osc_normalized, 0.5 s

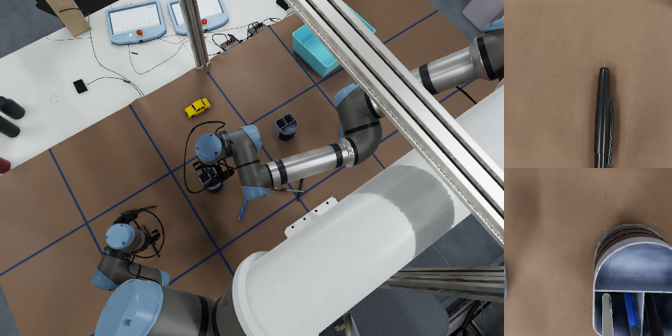R 479 235 196, 23 -3 -97, 4 100 -2, 10. L 371 603 62, 0 0 -100, -2 -100 0, 32. Camera 61 329 1361, 25 -17 -95, -56 -83 0

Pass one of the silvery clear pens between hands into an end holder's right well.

[-0.024, -0.001, -0.158, 0.000, 0.000, 0.000, 0.99, 0.064, 0.002, -0.135, 0.000, 0.000, 0.000, 0.27]
